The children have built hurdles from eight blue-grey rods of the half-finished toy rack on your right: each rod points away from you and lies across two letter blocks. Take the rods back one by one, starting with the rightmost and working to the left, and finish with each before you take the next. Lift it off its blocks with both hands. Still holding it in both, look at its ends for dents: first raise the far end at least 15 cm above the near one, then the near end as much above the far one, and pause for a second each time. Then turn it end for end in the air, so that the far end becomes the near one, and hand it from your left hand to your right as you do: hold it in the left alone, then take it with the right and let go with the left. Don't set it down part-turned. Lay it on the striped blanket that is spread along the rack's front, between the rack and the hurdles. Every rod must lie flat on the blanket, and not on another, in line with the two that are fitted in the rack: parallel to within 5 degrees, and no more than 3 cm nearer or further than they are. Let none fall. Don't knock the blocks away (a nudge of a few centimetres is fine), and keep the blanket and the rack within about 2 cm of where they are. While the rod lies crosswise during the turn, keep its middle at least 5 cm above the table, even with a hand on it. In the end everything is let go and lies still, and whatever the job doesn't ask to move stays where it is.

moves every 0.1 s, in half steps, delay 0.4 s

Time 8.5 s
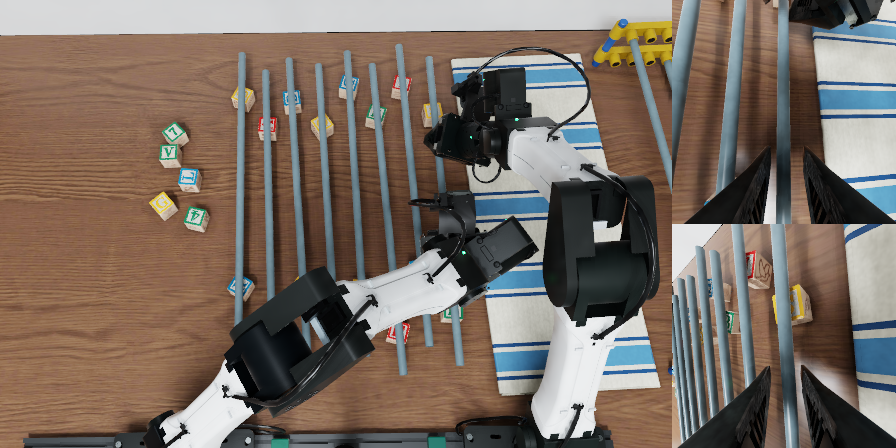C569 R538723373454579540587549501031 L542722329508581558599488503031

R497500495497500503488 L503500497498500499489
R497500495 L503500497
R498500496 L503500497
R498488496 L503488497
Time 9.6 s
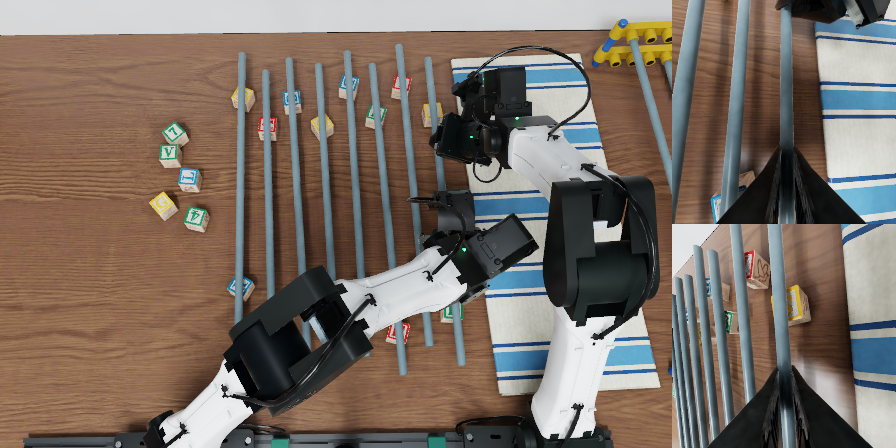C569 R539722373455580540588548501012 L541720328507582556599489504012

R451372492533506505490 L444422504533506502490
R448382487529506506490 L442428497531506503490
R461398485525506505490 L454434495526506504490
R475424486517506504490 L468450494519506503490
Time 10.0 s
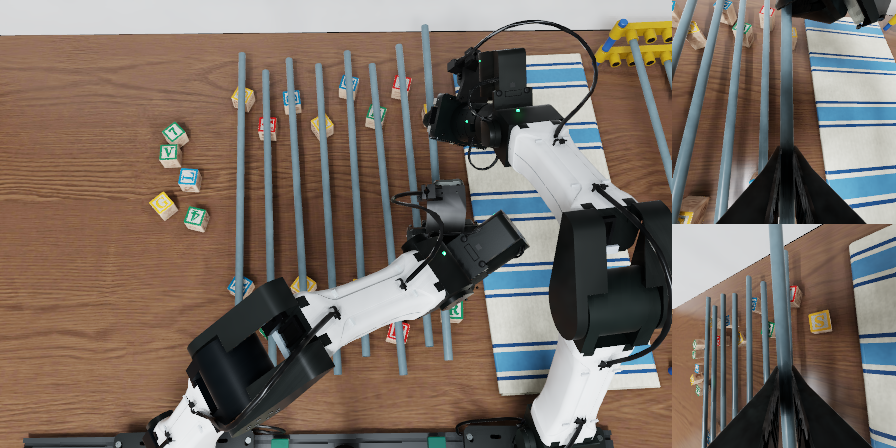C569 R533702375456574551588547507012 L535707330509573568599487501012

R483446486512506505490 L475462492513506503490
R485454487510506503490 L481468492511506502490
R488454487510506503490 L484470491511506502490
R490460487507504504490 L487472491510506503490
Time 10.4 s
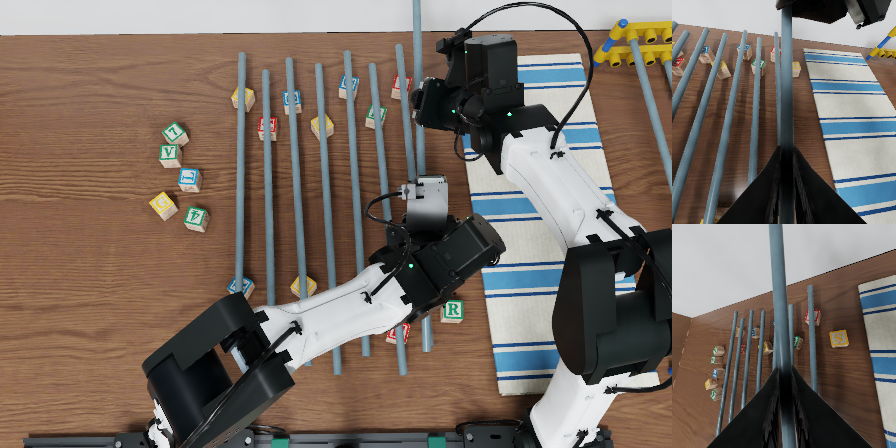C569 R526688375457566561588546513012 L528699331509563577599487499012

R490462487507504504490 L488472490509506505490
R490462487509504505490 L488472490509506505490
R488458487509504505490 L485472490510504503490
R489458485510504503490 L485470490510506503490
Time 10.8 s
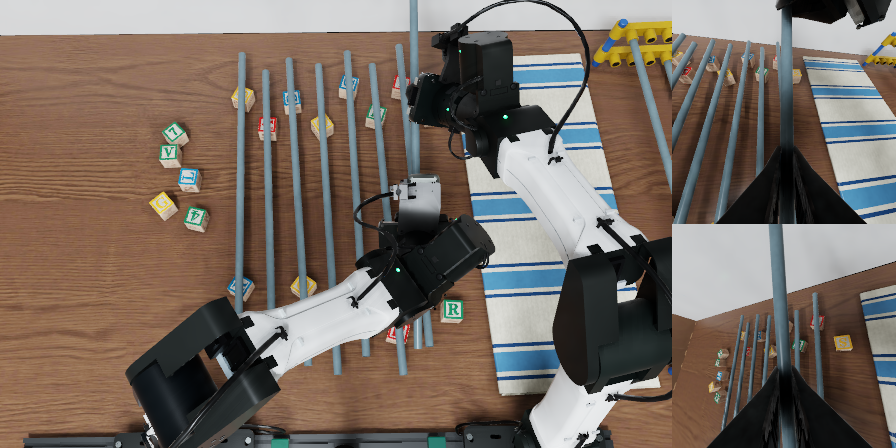C569 R524685375457564564588545514012 L526698332510560579599487497012

R490462487507504504490 L488474490509506502490
R493468486506504502490 L491476489507506504490
R496474486505504504490 L493480489506504502490
R498474487505504504490 L495480490506504502490
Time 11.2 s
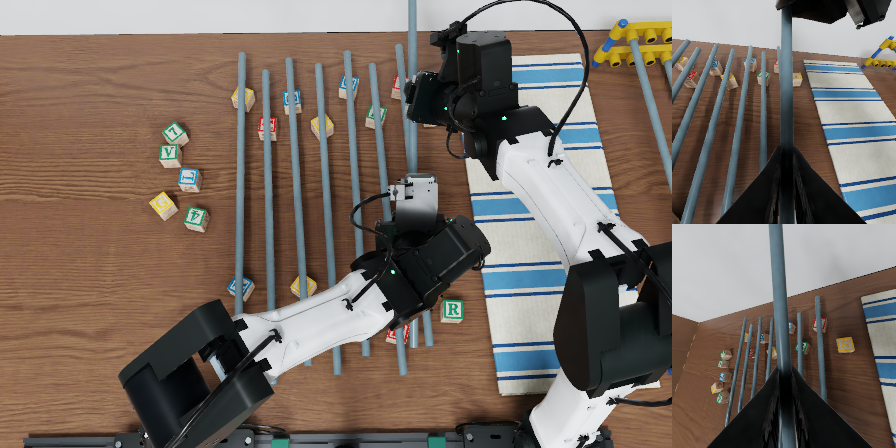C569 R523683374457562565588545514012 L525696332510558581599487497012

R496474486505504504490 L495480490506504502490
R496474486505504504490 L493480489506504502490
R496478489 L498482490
R497488492 L501488493
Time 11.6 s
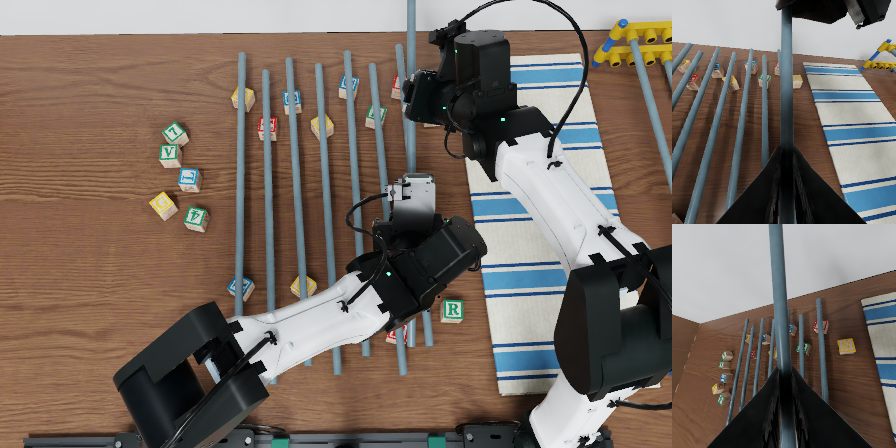C569 R523682374457562566588545515012 L524696332510558581599487496012

R498498496 L504496495
R497504497 L503500497
R498504499
R498504499
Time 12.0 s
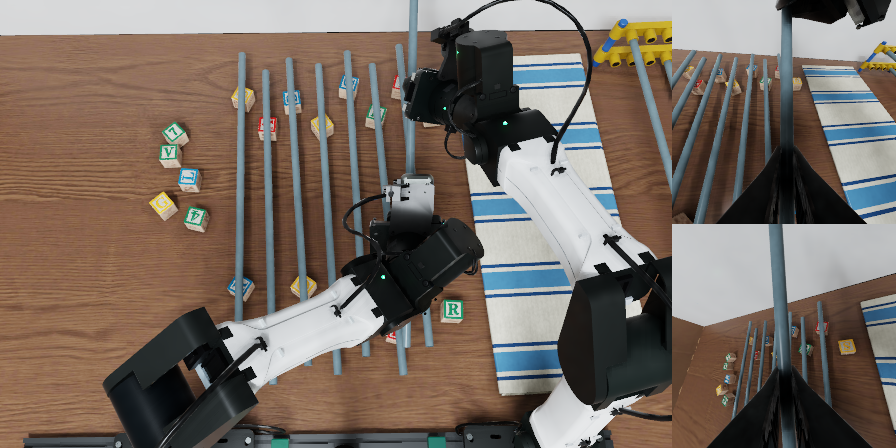C569 R523679373458559568588546514012 L523693331511556582599489495012

L504500498
L504500498
hold
hold
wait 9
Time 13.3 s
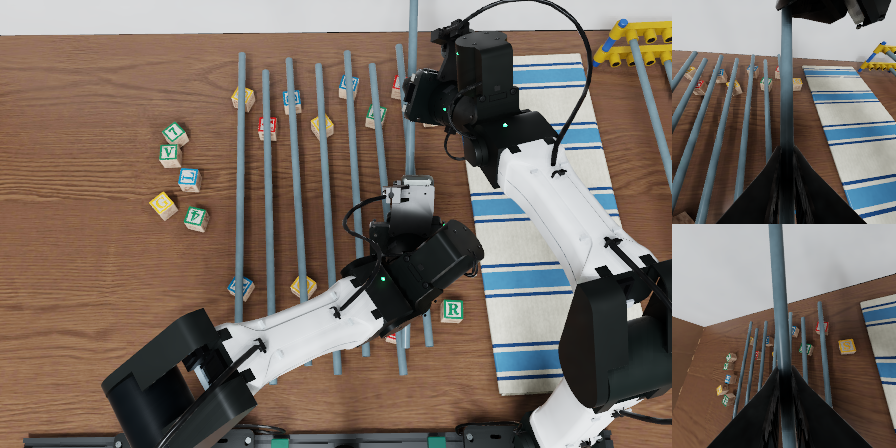C569 R523679373458560568588546514012 L523694331510556582599489495012

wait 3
R499504502496500502490 L501496498496502499490
R499506502492500501490 L500494497493502499490
R496514505483502501490 L494488495482504500490
R492518509476504503490 L489480498475506502490
R486520517471504507490 L482472506469506502490
R482526521465506507490 L477470509462508502490
R479530522461506509490 L474468512457508500490
R477530520462506510490 L474468512456508499490
R479530519462508510490 L476468513456508499490
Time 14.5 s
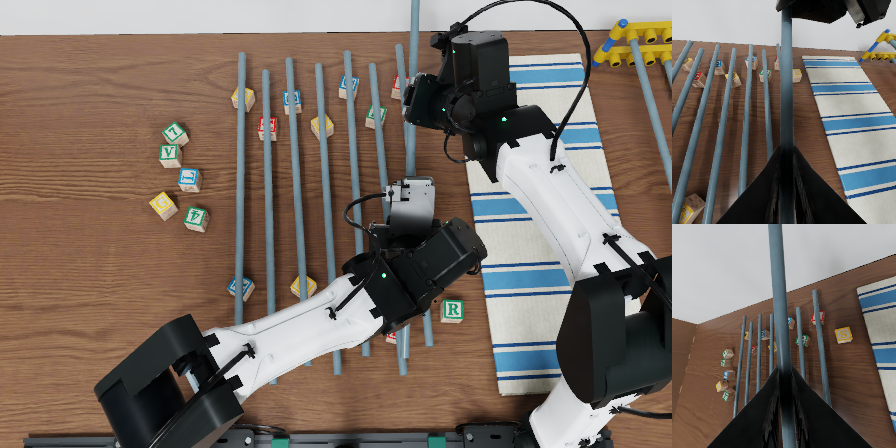C569 R523683371460569561588546505012 L522692327511566574599490494012

R483532520462508510490 L481470516457510498490
R487538518462510510490 L486476520456508496490
R487542515461510509490 L485478521454508498490
R490538515465510507490 L488482524459506496490
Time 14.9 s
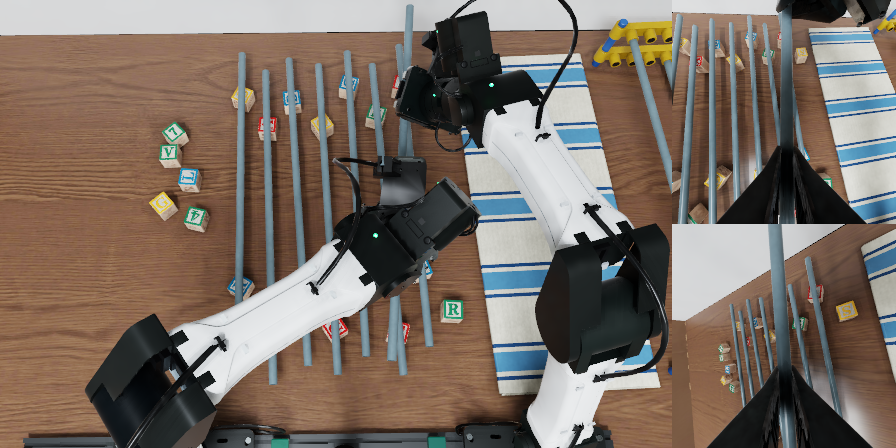C569 R520689370461581543587548489012 L517686325511583555599492492012

R493534518471510507490 L490486523464506496490
R496528517479510506490 L495494522474504494490
R499522517486508507490 L497498521480502493490
R500514518492506506490 L500502518488500492490
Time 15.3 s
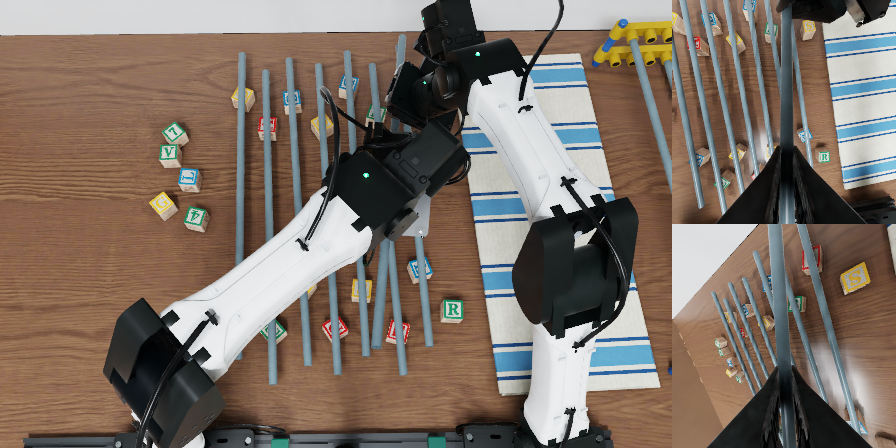C569 R518694369460588524585545475012 L513681326510594534599493490012

R500510518496504505490 L503504515491498492490
R501510517498504506490 L504504514492496491490
R500512516498504506490 L504506514494496492490
R501512514496504505490 L505506512492496494490
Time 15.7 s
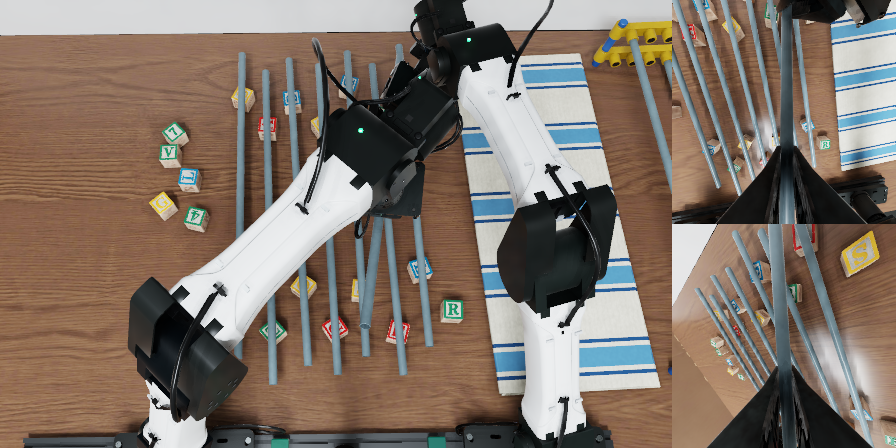C569 R517696368460590517584543468012 L512679327510597524599493489012

R500508513498502506490 L504504511494496492490
R500504513499502504490 L505502510494496492490
R500504513 L503502508495496493490
R501504508 L503502505495496493490
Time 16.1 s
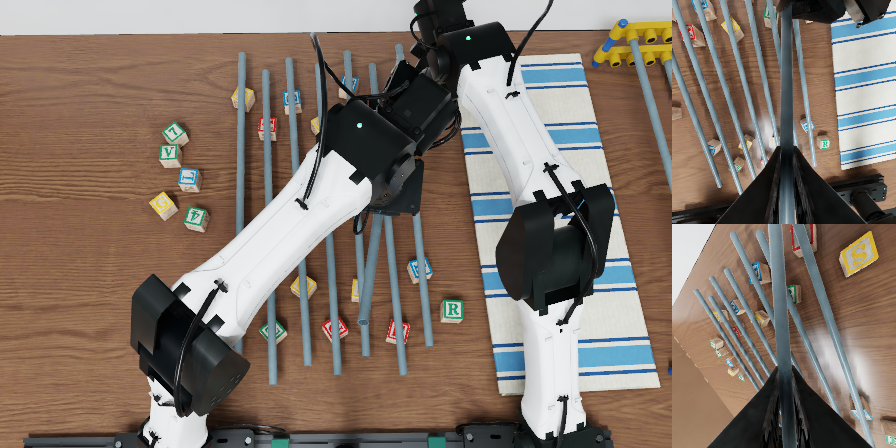C569 R517697369461590517584543468012 L512679328510597523599492488012

R500502506 L504500501497498495490
R502498504 L506498500497498495490
R502496504 L504498498
L504500498
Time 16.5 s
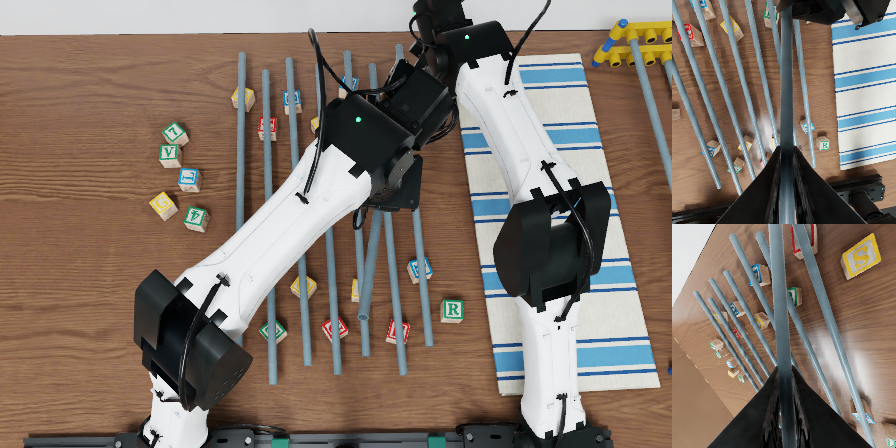C569 R517698370460590517584543467012 L511680329511597522599491489012

L503500497
R499498502500500503514 L502502494
R500500500500500503513 L501502496
R500500500500498500509 L498502496
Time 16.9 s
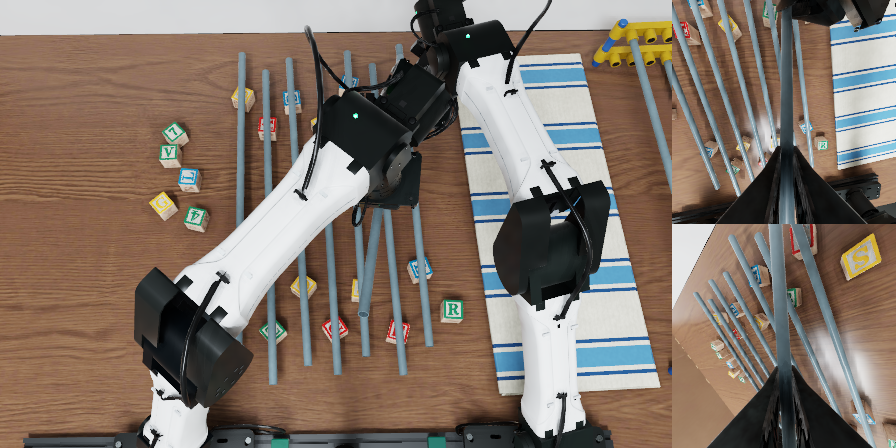C569 R517698370460590517584544467012 L512679330513597521599490490012

R503502500505492497500 L490504497501504508490
R503502503507490495500 L490504497502506510490
R504502501507490495500 L489504498503506508490
R508490499507492495516 L491504498503506508490
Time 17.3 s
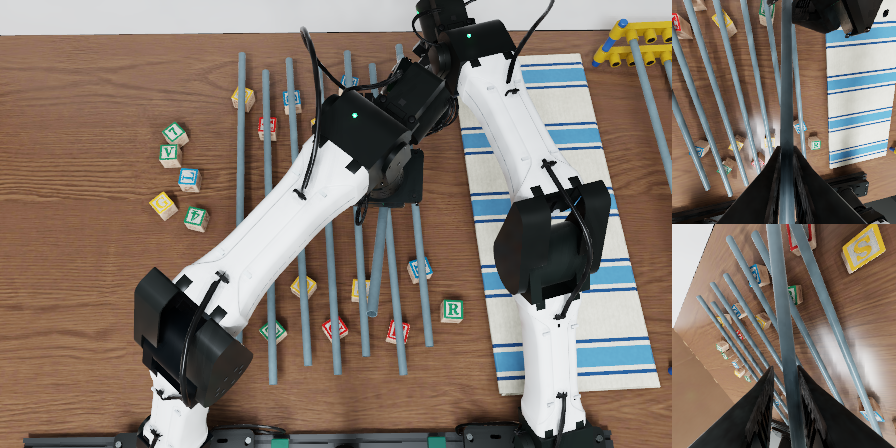C569 R517698370458589516580545461024 L513679329516597521599485493012

R513480498504494495516 L491504498502506507490
R523458491508490494508 L490504499502502507490
R530438489513484490500 L486504504503498505490
R537428484523472488500 L479508503505508507490
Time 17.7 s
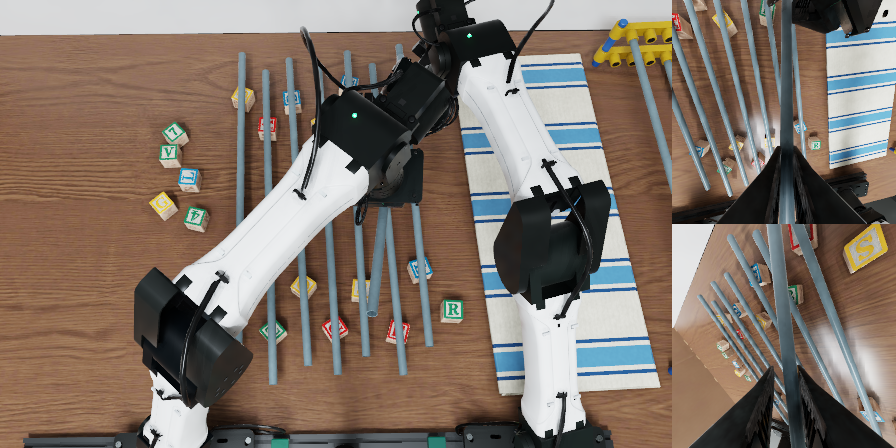C569 R516697370457589516581546464032 L514679329516597521599485491012

R544416485532466488500 L472512502506520505490
R551410480539460486500 L466508503510532503490
R550406472541456485500 L466498503514540502490
R552424463538454483500 L460492510518542497490
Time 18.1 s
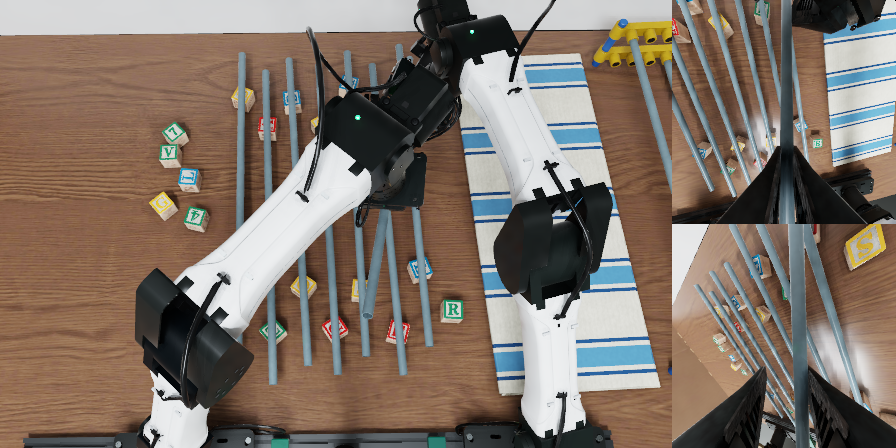C569 R517695367458590512585544471040 L514680329515597520598488488012

R552444463535454480500 L457492513521544497490
R551462465534454479500 L456496512520548498490
R550468463534456479500 L458500512518550497490
R547470461535456480500 L461502514520552496490
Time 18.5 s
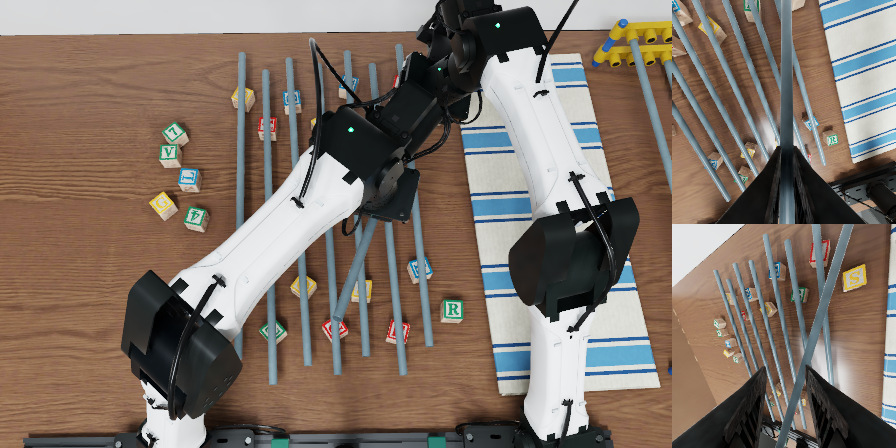C569 R522683365457588519589545497040 L511684328517596522594491468012

R545470460534458482500 L461502514519552493490
R542474460533458480500 L464502514521554491490
R538478459533458480500 L469502515519554490490
R534486460531458482500 L472500518520554488490
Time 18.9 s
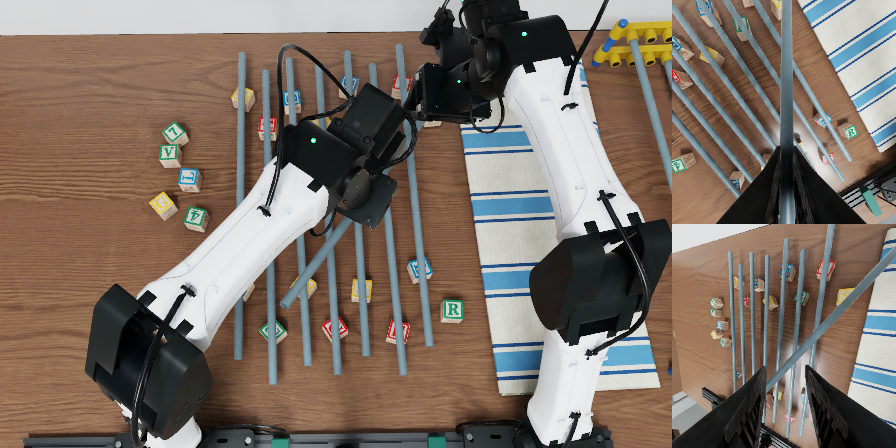C569 R526679361457587523589538524040 L505687330524594525583494445012

R532488459531460482500 L474500518519556487490
R529492459531460482500 L477500520517556486490
R526494457530458481500 L482498521519556484490
R522498459530458481500 L486504525516558485490
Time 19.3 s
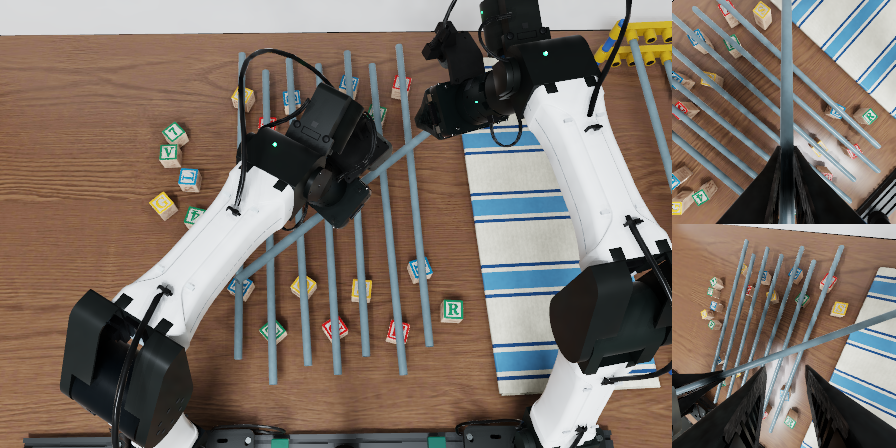C569 R529677356457586527583527548040 L500690334533591525566497425012

R520500462531456482500 L488516524512558486490
R518504463531456482500 L491520529509558487490
R516508463531456482500 L494506537513556485490
R511510465531456482500 L499492541516554485490
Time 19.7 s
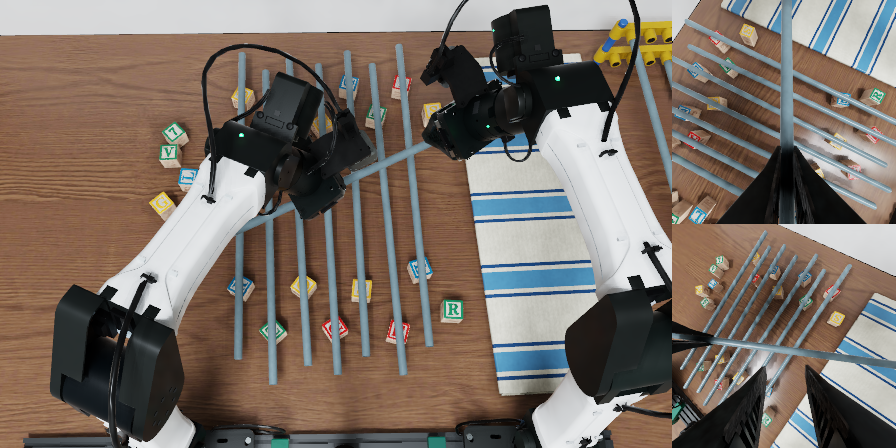C569 R531677351456584531572513568040 L496690337545586523544501410012

R509514465531456482500 L500488543515554486490
R503518469531456482500 L502492541515552486490
R498520469530454483500 L500496543516548487490
R494524474530454483500 L500496540513542488490
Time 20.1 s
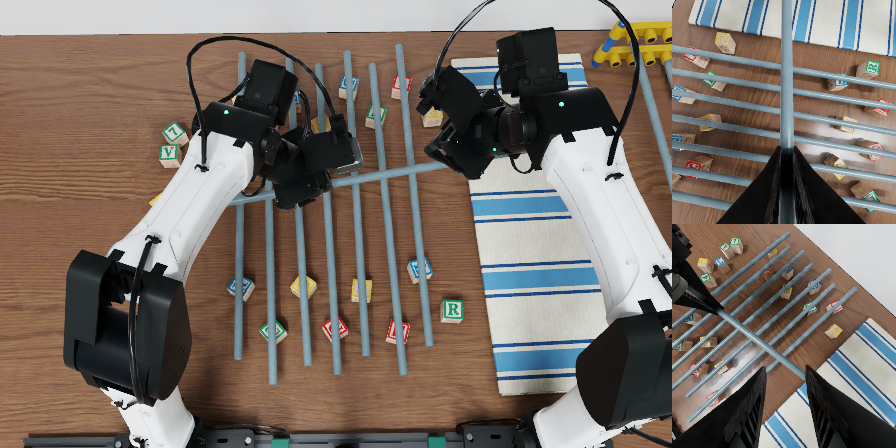C569 R531678348453582533555497584040 L493695340552585509517500401012

R490526475531454482500 L500494537513538488490
R484532479521466484500 L500494531510526488490
R479532482512478489500 L499494523508514491490
R480532486506490492500 L499494517505504491490
